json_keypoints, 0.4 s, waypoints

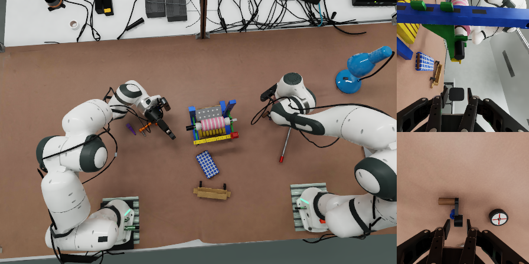R 463 -367 48, -22 -13 -97, 56 -83 -1, 38. L 370 190 167, -80 -60 6, 4 3 100, 45. Camera 237 72 1203, 14 -1 -99, -7 -100 0
{"right": {"points": [489.0, -351.4, 164.2, 446.8, -342.7, 48.4, 479.5, -391.1, 47.6]}, "left": {"points": [465.7, 262.4, 160.2, 371.7, 190.9, 199.1, 368.8, 188.8, 134.5]}}

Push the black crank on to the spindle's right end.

{"right": {"points": [491.1, -349.7, 155.7, 448.7, -341.7, 40.0, 481.1, -390.1, 39.4]}, "left": {"points": [465.7, 262.4, 160.1, 371.8, 190.9, 199.3, 368.8, 188.8, 134.3]}}
